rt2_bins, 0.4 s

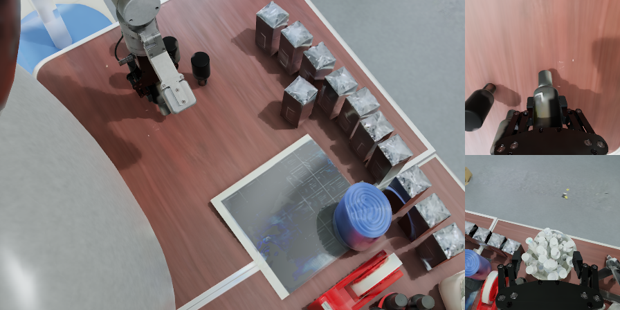R 467 -327 315, 79 23 -57, 27 -96 -2, 69. L 272 307 84, -1 -7 -100, -100 2 0, 32. Camera 125 -184 974, 20 32 -93, 85 -53 0

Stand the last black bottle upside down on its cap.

0 128 128 128 128 128 128 0 140 132 126 169 127 87 255
